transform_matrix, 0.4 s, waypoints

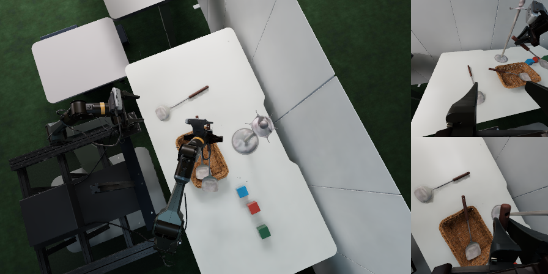R 355 70 279, 47 34 -82, 84 -47 29, 16. L 113 276 306, 87 -17 -47, -18 -98 3, 98. Camera 274 -96 1248, 6 15 -99, 93 -38 0
right matrix: 0.285 0.836 0.469 0.355 0.817 -0.468 0.337 0.070 0.501 0.287 -0.817 0.279; gripper: 0.016
left matrix: 0.463 -0.181 0.868 0.113 -0.059 -0.983 -0.174 0.276 0.884 0.029 -0.466 0.306; gripper: 0.098

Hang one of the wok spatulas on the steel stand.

right matrix: 0.479 0.553 0.682 0.408 0.490 -0.813 0.315 -0.005 0.729 0.183 -0.660 0.361; gripper: 0.000
